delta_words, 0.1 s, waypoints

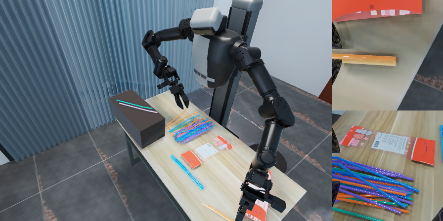R 126 818 993, 41 76 -51, -58 64 50, 39. L 336 977 351, -18 94 -29, -51 -34 -79, 13. Camera 997, 0 65 76, 100 0 0

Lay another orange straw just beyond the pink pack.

R right 0 tipaway 0 open 1 L left 4 up 35 away 9 tipaway 0 open 8
